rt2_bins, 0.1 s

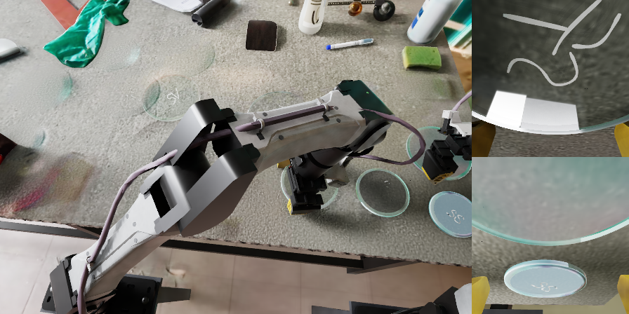R 281 -394 37, -36 -1 -93, 6 -100 -1, 93. L 248 -57 13, -8 30 -95, -97 -24 0, 86. Camera 30 8 556, 45 9 -89, 11 -99 -4

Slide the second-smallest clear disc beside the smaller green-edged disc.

0 128 128 128 128 128 128 1 128 127 130 128 128 128 21
